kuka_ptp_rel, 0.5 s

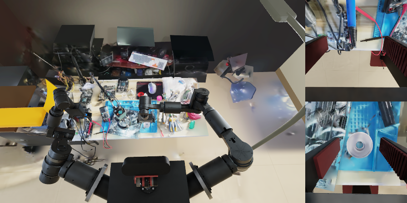R joints -9 88 27 -74 58 95 88, 393 26 60, 26 1 -97, 0 -100 -1, 66. L joints 44 62 -93 -113 -65 142 -62, 370 470 168, 0 1 -100, 2 -100 -1, 86. Camera -108 -28 1204, 52 0 -86, -2 -100 -1

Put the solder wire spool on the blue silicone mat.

R: PTP_REL {A1 -0.68, A2 0.48, A3 -0.71, A4 0.60, A5 -0.55, A6 -1.00, A7 0.13}
R: GRIP(66.8)
